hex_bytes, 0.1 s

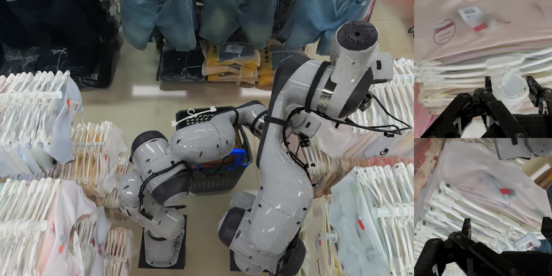R 389 684 509, 34 90 27, -61 -1 79, 88. L 392 1027 563, 48 87 9, -4 -8 100, 47. Camera 1983, -1 88 48, 100 1 0

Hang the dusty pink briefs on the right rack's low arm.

8008008008008008000007F98027DC800800800CDC
